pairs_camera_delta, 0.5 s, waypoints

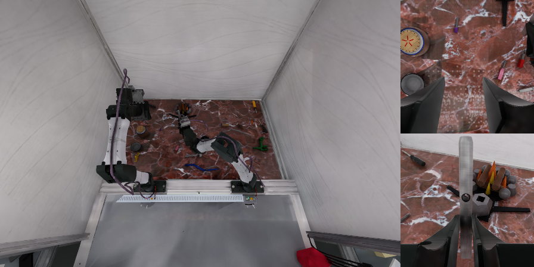R -132 -80 1009, -35 -83 44, 94 -29 19, 14. L -313 -97 832, 11 -18 98, 99 0 -11, 43. Camera 964, 1 -51 -86

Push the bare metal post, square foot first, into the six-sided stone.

R: position x=+0 y=+2 z=-1 rotation rx=-0.1 ry=+0.2 rz=+0.0 grip=-14 | L: position x=+60 y=-20 z=+25 rotation rx=-8.7 ry=-0.3 rz=-2.2 grip=-1
